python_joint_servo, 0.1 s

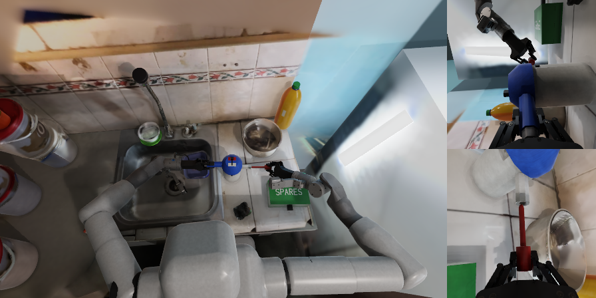R joints -59 86 35 -111 12 -14 19, 422 -264 252, 59 59 -54, 71 -6 70, 19. L joints -72 36 104 -64 48 -52 51, 445 -8 280, -9 -100 0, 0 0 -100, 24. Camera 42 -45 1238, 45 -2 -89, -8 -100 -2
right.servo_j([-1.034, 1.496, 0.606, -1.935, 0.215, -0.238, 0.332])
right.gripper.move(0.019)
left.servo_j([-1.248, 0.628, 1.822, -1.116, 0.833, -0.913, 0.891])
left.gripper.move(0.024)

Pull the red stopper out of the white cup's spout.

right.servo_j([-1.030, 1.483, 0.613, -1.931, 0.209, -0.246, 0.339])
right.gripper.move(0.000)
left.gripper.move(0.000)
